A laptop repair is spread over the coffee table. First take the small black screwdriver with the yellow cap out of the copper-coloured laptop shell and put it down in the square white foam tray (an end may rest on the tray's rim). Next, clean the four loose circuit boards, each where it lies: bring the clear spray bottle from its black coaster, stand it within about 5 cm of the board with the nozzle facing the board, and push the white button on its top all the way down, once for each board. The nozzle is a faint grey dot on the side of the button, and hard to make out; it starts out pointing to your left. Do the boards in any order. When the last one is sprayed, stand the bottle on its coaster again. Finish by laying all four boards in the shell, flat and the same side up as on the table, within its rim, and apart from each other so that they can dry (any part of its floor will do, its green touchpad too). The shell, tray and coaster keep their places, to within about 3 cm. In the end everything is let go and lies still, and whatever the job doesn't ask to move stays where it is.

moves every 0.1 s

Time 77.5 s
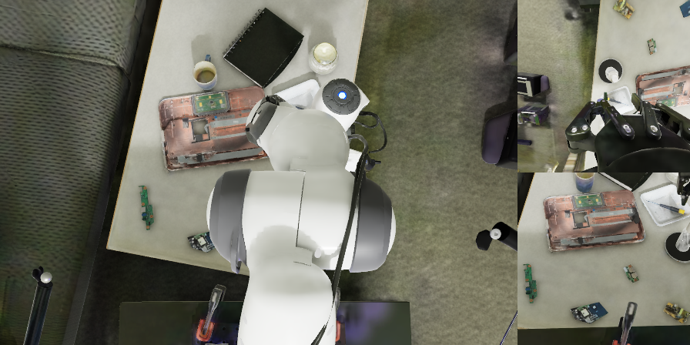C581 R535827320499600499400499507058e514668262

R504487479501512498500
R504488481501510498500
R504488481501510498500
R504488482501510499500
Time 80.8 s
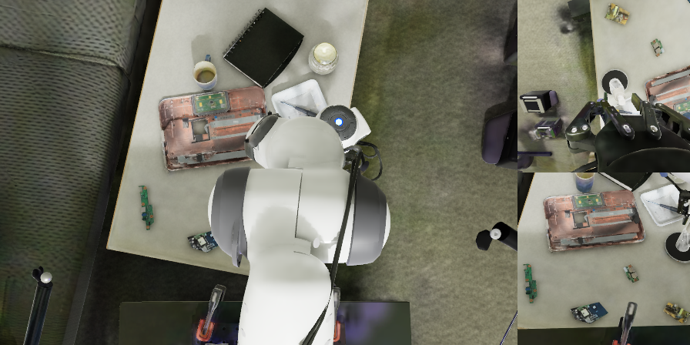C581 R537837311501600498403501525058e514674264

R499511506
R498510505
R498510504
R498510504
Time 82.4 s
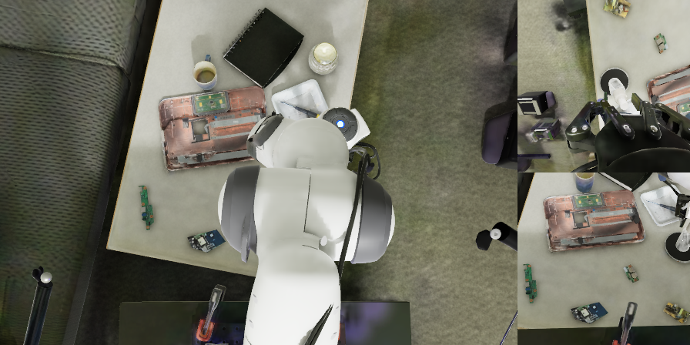C581 R537842312499600500403499525058e516679265

hold
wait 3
R500499499500499499460
R500499499500499499460
R500499499500499499460
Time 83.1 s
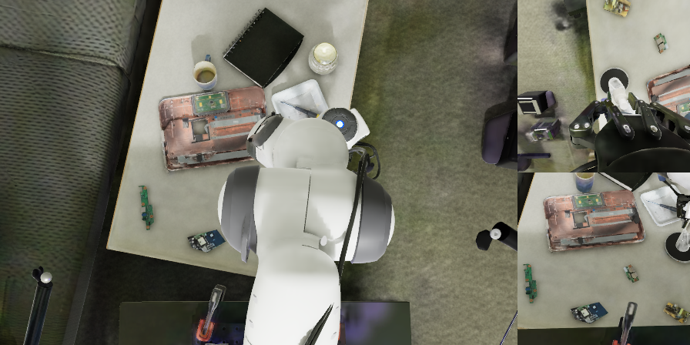C581 R537842312499600500403499525039e516679265

R500500499500500499460
R500500498499500499466
R500500498499500500472
R500500498499500500472
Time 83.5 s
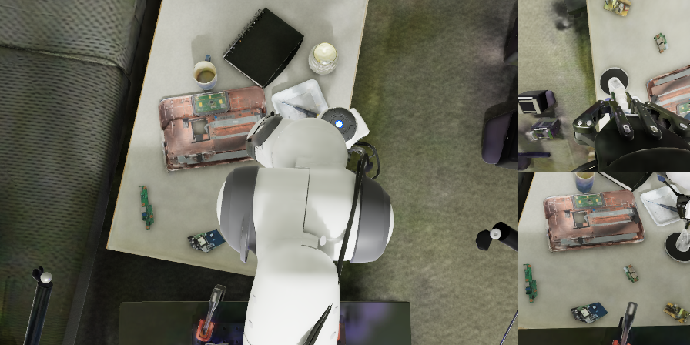C581 R537842313500600500403500525028e516679265

R500500498499500500472
R500500498
R500500498
R500500498
R500500498
R497491496499498500490
R493483494499495500490
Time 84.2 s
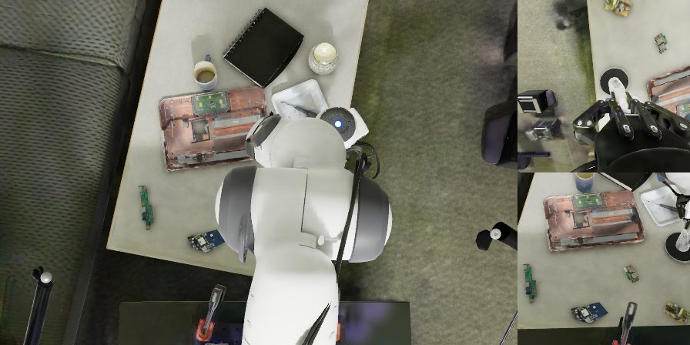C581 R537842312500600500403500524028e515679265

R481481488499487500490
R470479483500479501490
R462480481500475501490
R458482480501473501490
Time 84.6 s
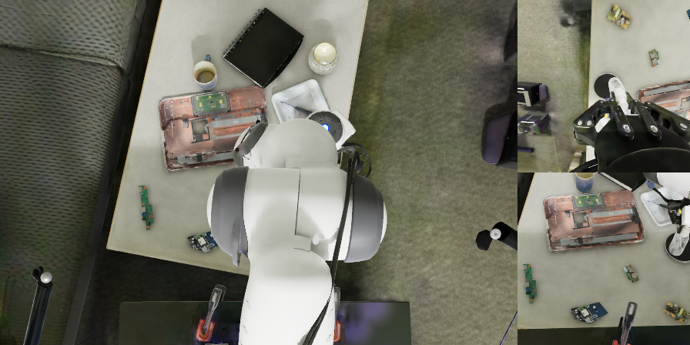C581 R529840308500600498400500507028e512676265

R457484480502472500490
R458485480502471500490
R458486480502471500490
R459486481502471501490
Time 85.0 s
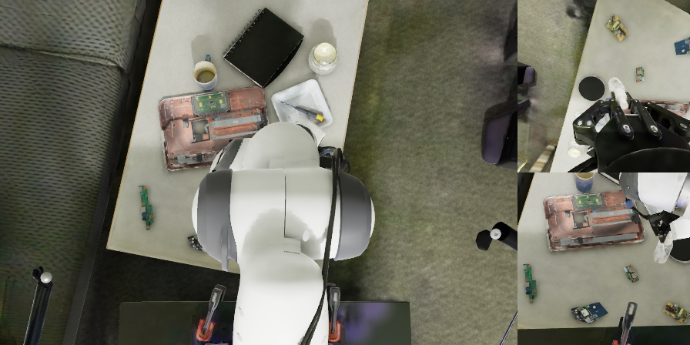C581 R516840301501600498402500479028e508673264

R459486482502471501490
R459486482502471501490
R460486483502471501490
R459486483502471501490
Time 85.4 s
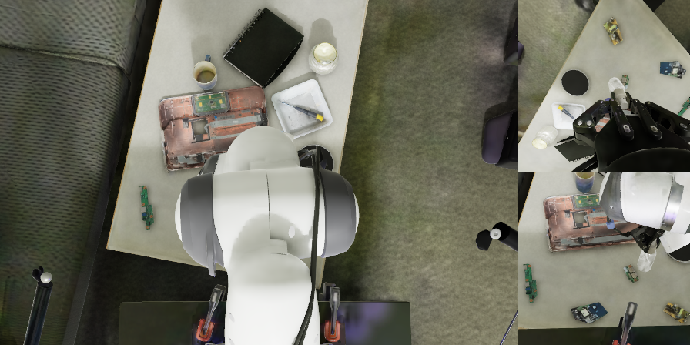C581 R504840294500600498412499453028e503672264

R459486484502471501490
R458486484502471501490
R458486484502471501490
R458487484502471501490
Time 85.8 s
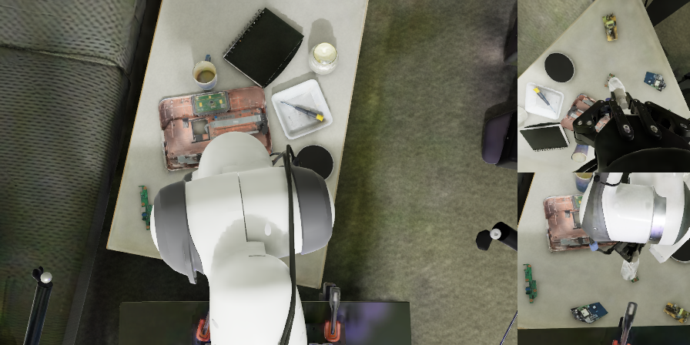C581 R492840288501600498428499430028e496671263

R458487484502471501490
R459487485503471501490
R459488485503471501490
R463489487503473501490
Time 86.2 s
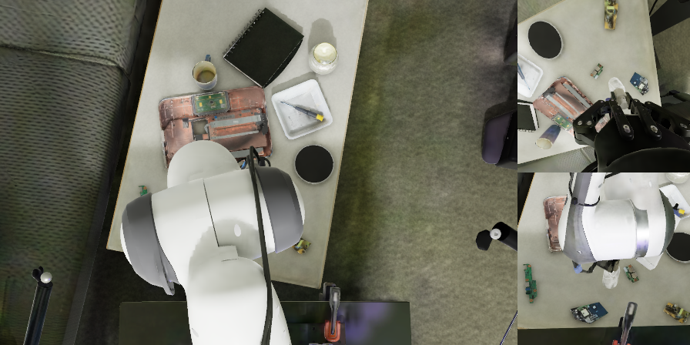C581 R479840282500600498450498413028e487671261

R473489491502479500490
R479492495502482500490
R483495498502484501490
R484497499502485501490
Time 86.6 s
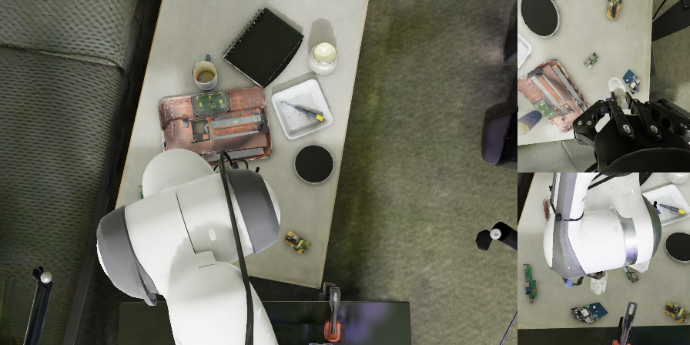C581 R472840278501600498466498406028e481671259

R488497500502488501490
R492501501502492501490
R495504502502494501490
R497507504502495501490
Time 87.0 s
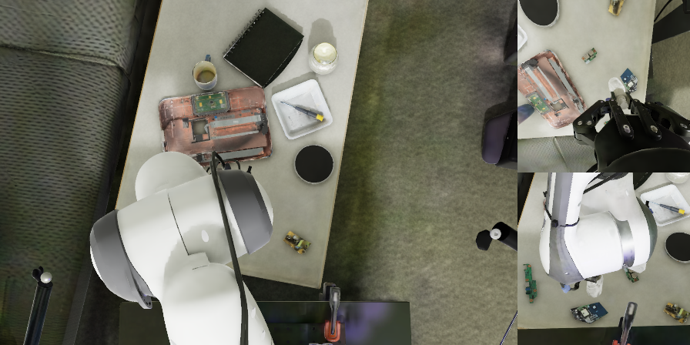C581 R470840276501600497472498404028e479672259

R497506506503496501490
R496507508503497501490
R495508509503497501490
R495507510503497501490
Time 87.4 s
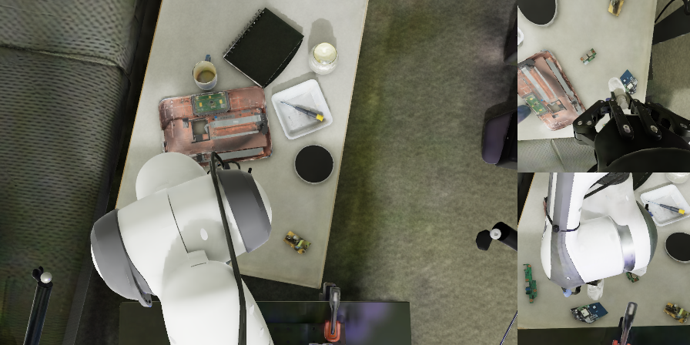C581 R471842275501600497473498404028e478673259

R495507510503498501490
R495505510503498502490
R495503510503498502490
R495502510503498502490
R495502510503498502490
R495502510503498502490
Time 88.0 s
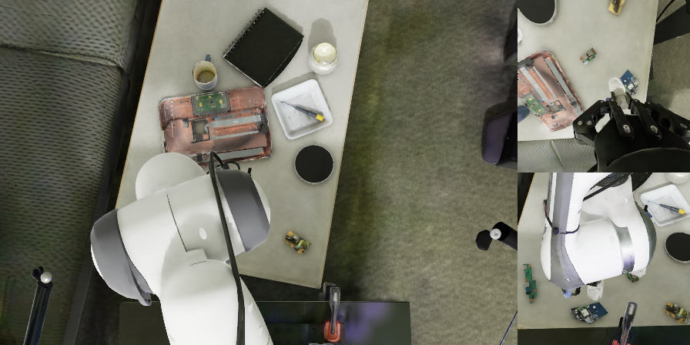C581 R470843276501600498474498404028e478674259

R495502510503498502490
R496502508502498501490
R498502505
R499502503
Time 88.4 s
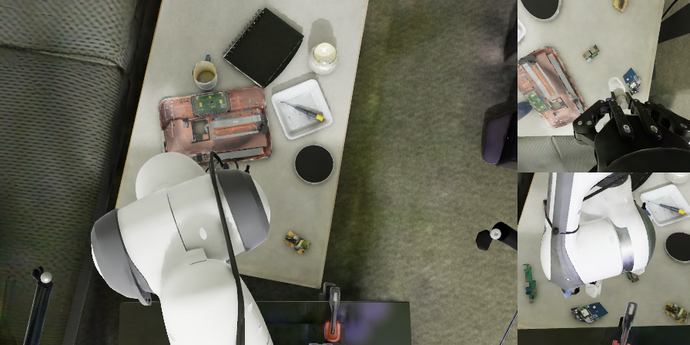C581 R470843277501600499475500403028e478675259

R499502502
R499502502
R499502502
R499502502
R500502501
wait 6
R500502500500501500522
R500502500500501500522
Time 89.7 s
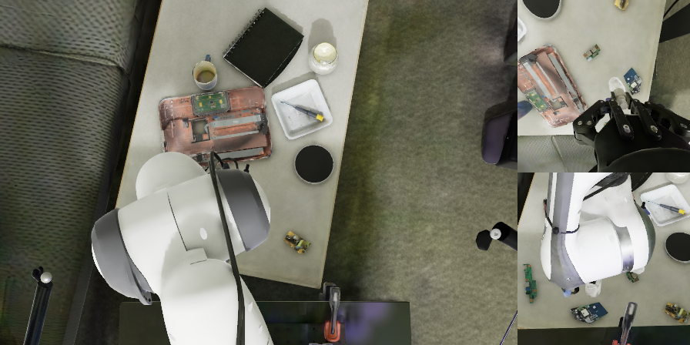C581 R469843278500600500476500403031e478675259

R500502500500501500522
R500501499500501500514
R501498497
R501495497
